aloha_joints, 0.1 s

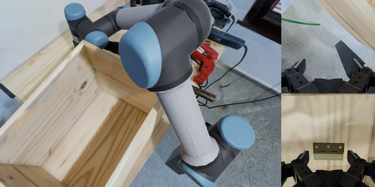R joints -191 -51 86 -127 -86 80, 717 -292 41, 5 5 -100, -100 1 -5, 75. L joints -204 -116 115 -88 -90 19, 330 305 312, -2 1 -100, -67 -74 1, 85. Camera 163 1 799, 26 -35 -90, -80 -60 1
[-3.558, -2.023, 2.014, -1.542, -1.572, 0.324, 1.00, -3.331, -0.893, 1.494, -2.217, -1.507, 1.391, 0.88]

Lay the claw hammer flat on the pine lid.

[-3.558, -2.023, 2.014, -1.542, -1.572, 0.324, 1.00, -3.335, -0.903, 1.487, -2.200, -1.507, 1.383, 0.88]
